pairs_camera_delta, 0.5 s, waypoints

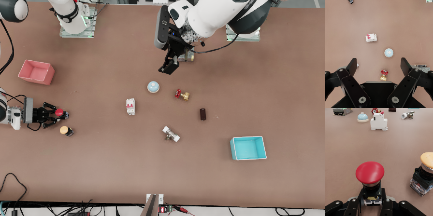R -529 40 1056, 82 4 57, 16 94 -29, 31. L -3 -171 713, -47 24 85, 8 -95 31, 88. Camera 1041, 1 -31 -95

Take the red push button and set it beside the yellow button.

R: position x=-4 y=+12 z=-3 rotation rx=-1.3 ry=-0.2 rz=+1.2 grip=-31 | L: position x=+0 y=+0 z=+0 rotation rx=+0.0 ry=+0.0 rz=+0.1 grip=+1
